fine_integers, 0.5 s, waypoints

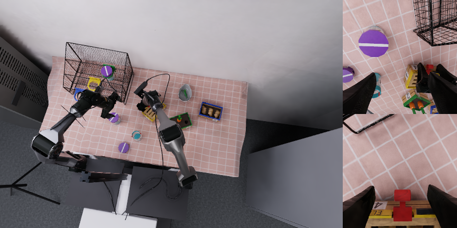R 400 0 51, 16 26 -95, 86 -51 1, 76. L 302 128 172, 13 -25 -96, 93 -31 20, 78. Camera -6 -209 1212, 29 4 -96, 14 -99 1
39984,-9,5131,-25780,-14611,-4122,7561,30243,12842,17189,23390,16516,-542,7751

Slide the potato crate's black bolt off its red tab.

39903,-61,4958,-25787,-14617,-4124,7173,30244,12840,17182,23388,16489,-517,7772
